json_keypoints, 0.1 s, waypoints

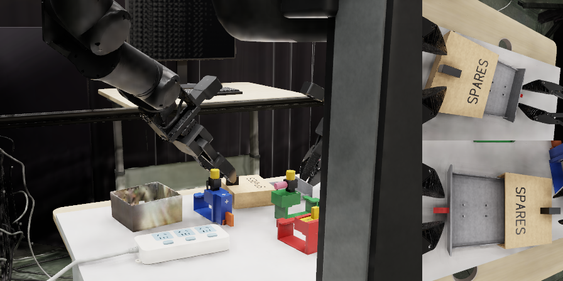R 419 -309 29, 7 50 -86, 99 -14 0, 31. L 445 -105 59, 11 -67 -73, -99 -16 0, 42. Camera -599 405 400, 89 -40 -21, -41 -91 0
{"right": {"points": [411.6, -369.2, 132.5, 394.0, -305.7, 29.0, 444.9, -312.8, 28.8]}, "left": {"points": [432.6, -24.3, 146.6, 414.5, -109.8, 58.6, 476.2, -99.7, 58.4]}}

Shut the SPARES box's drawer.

{"right": {"points": [412.6, -365.2, 126.7, 395.3, -301.9, 22.9, 447.0, -309.2, 22.9]}, "left": {"points": [433.5, -28.8, 139.7, 416.5, -115.2, 52.4, 478.2, -104.9, 52.7]}}
